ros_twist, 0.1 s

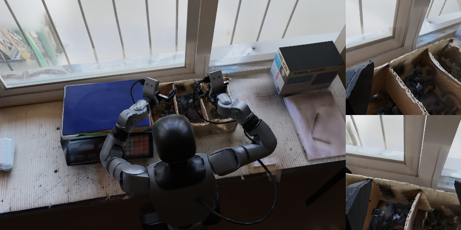R 368 -186 238, 94 15 -31, 15 -99 -2, 80. L 387 -33 207, 68 -70 -23, -67 -72 21, 80. Camera -373 104 1319, 49 -11 -86, -21 -98 0

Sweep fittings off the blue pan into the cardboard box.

right_twist: {linear: {x: 0.000, y: 0.000, z: 0.000}, angular: {x: 0.00, y: 0.00, z: 0.00}}
right_gripper: {position: 0.080}
left_twist: {linear: {x: -0.057, y: 0.053, z: 0.065}, angular: {x: 0.38, y: -0.17, z: -0.46}}
left_gripper: {position: 0.080}
